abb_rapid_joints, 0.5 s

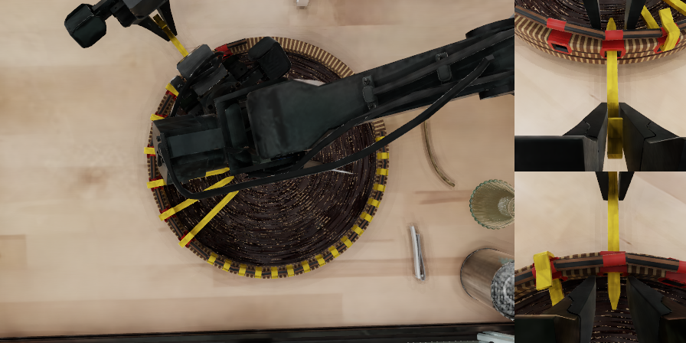R joints 11 134 101 -37 34 58, -6 57 42, 49 38 -79, 61 -79 0, 20. L joints 28 108 60 -34 38 77, 59 105 49, -51 -39 -77, -61 79 -1, 7. Camera -127 -4 701, 0 -1 -100, -2 -100 1
T_ROB_R: MoveAbsJ [11.2,133.5,100.7,-37.5,34.2,58.0], vmax, fine, tool0;
T_ROB_R: g_MoveTo 20.3;
T_ROB_L: MoveAbsJ [27.6,108.0,60.3,-34.2,38.1,77.2], vmax, fine, tool0;
T_ROB_L: g_MoveTo 7.0;

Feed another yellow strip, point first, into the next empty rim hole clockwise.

T_ROB_R: MoveAbsJ [11.1,133.5,100.6,-37.5,34.2,58.0], vmax, fine, tool0;
T_ROB_R: g_MoveTo 10.5;
T_ROB_L: MoveAbsJ [22.9,108.5,60.9,-30.6,37.3,71.0], vmax, fine, tool0;
T_ROB_L: g_MoveTo 0.0;
